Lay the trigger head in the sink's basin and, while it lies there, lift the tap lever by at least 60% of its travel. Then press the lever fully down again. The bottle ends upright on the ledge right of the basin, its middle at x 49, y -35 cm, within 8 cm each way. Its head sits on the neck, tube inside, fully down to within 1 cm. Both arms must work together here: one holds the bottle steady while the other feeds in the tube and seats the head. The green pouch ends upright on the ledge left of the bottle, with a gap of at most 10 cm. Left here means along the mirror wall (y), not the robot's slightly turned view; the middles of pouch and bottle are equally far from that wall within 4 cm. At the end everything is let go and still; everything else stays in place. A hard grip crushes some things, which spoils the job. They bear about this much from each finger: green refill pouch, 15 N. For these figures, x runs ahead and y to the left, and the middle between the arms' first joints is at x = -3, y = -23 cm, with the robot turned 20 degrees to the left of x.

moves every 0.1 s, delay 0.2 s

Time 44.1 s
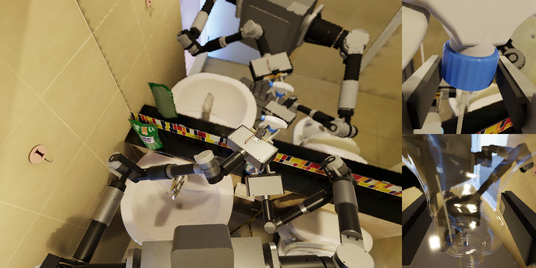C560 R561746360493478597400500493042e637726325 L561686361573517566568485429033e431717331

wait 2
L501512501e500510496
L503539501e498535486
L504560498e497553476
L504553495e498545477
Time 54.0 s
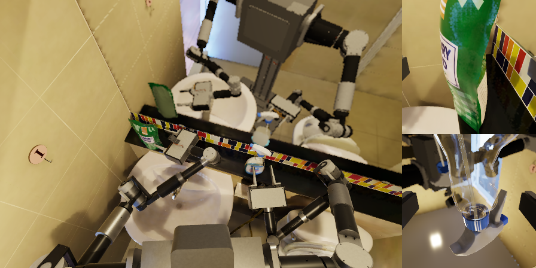C560 R562747348493478597400499493068e634732323 L447749386416526548550500587081e431749311

L483513511e487507500
L450537529e461519499
L441543529e455522497
L466524513e476512498
L492506502
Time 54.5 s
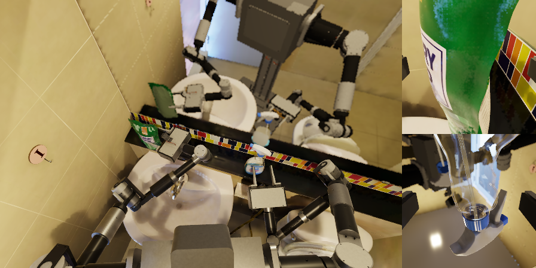C560 R562747348493478597400499493068e634732323 L435757394416525548550500587081e424752311

hold
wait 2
L500500500500500500495
L500500500500500500495
L500500500500500500495
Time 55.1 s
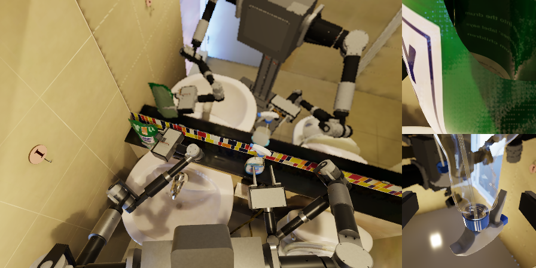C560 R562747348493478597400499493068e634732323 L429761395416526548549501587079e419755311

L500500500500500500495
L500500500500500500495
L500500500500500500495
L500500500501500500495
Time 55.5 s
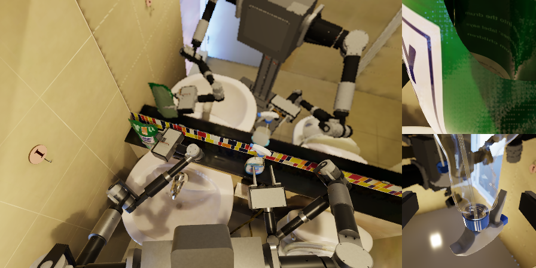C560 R562747348493478597400499493068e634732323 L429761395416526548549501587072e419755311

L500500500501500500495
L500500500500500500495
L500500500500500500495
L500500500500500500495
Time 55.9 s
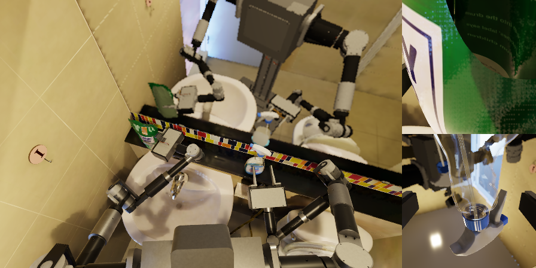C560 R562747348493478597400499493068e634732323 L429761395416526548549500587064e419755311

L500500500500500500495
L500500500500500500495
L500500500500500500495
L500500500500500500495
